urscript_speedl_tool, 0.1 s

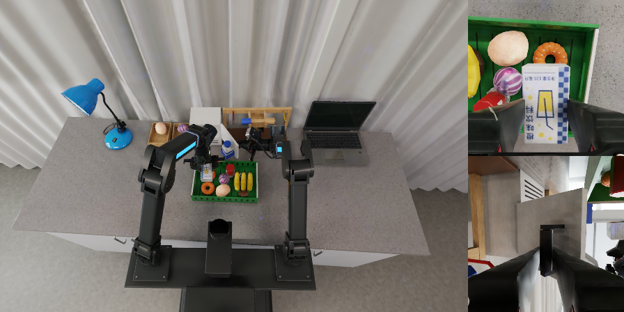R 31 957 626, -90 33 28, -29 0 -96, 14. L -119 971 493, 5 99 -10, -100 5 -3, 43. Camera 1094, 0 86 50, 100 0 0

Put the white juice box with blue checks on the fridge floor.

speedl(in_tool([0.000, 0.000, 0.000, 0.00, 0.00, 0.00]), a=5) # right
rq_move(255) # right
speedl(in_tool([-0.107, 0.011, -0.005, 0.30, -0.84, 0.24]), a=5) # left
rq_move(157) # left
